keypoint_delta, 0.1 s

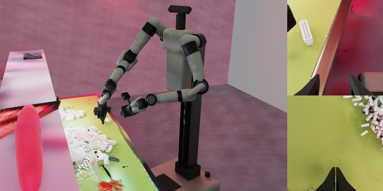R -252 802 1708, 0 100 0, -100 0 -4, 1. L -121 742 1708, -48 57 67, 81 0 58, 32. Base. Camera 825, 0 34 94, 100 0 0

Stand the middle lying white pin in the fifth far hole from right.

R509483501491499475500498476 L500500500504500503496500498
